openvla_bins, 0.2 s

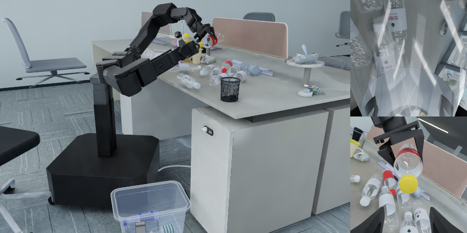R 102 -360 1672, 54 -37 76, 72 -26 -64, 49. L 203 -422 1807, 61 78 -15, 54 -55 -64, 62. Camera 1189, 0 -94 -34

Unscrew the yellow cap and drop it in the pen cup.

135 121 138 128 128 128 127 128 128 128 128 128 128 132
